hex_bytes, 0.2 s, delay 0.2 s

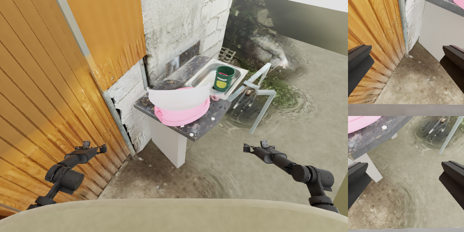R 426 776 480, 0 67 74, 100 0 0, 78. L -425 778 480, -4 68 73, 100 3 3, 78. Base. Camera 1018, 0 74 67, 100 0 0

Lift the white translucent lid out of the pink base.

80080080080080080000080080080080080080000087B7CD809
